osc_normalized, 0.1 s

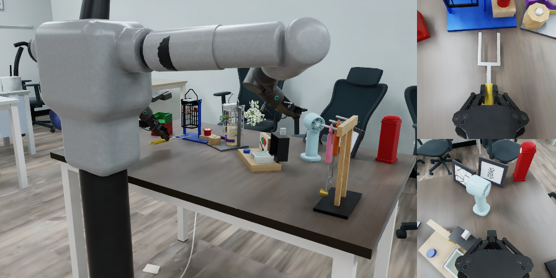R 494 -354 187, 82 -17 -55, -22 -97 -3, 0. L 443 179 46, 63 -9 -77, -14 -99 0, 14. Camera -606 -781 417, 79 56 -26, 58 -81 0

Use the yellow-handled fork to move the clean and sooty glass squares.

[0.003, -0.035, 0.012, -0.009, -0.011, 0.013, 1.00, -0.027, -0.091, -0.002, -0.001, 0.001, -0.052, 1.00]
